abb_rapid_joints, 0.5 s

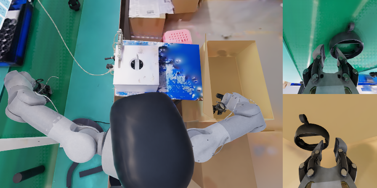R joints 19 -25 -91 -66 41 -4 41, 230 -627 -161, -15 -4 -99, -34 -94 9, 33. L joints 160 33 -85 -47 117 23 54, 327 697 25, 1 0 -100, -42 91 0, 33. Camera 48 3 960, 28 0 -96, 1 -100 0
T_ROB_R: MoveAbsJ [19.2,-25.1,-91.4,-66.4,41.3,-3.5,40.7], vmax, fine, tool0;
T_ROB_R: g_MoveTo 33.4;
T_ROB_L: MoveAbsJ [160.1,32.5,-85.0,-46.5,117.1,22.9,54.5], vmax, fine, tool0;
T_ROB_L: g_MoveTo 32.6;

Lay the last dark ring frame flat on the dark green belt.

T_ROB_R: MoveAbsJ [14.9,-25.9,-89.1,-64.7,42.3,-4.4,39.8], vmax, fine, tool0;
T_ROB_R: g_MoveTo 0.0;
T_ROB_L: g_MoveTo 33.9;
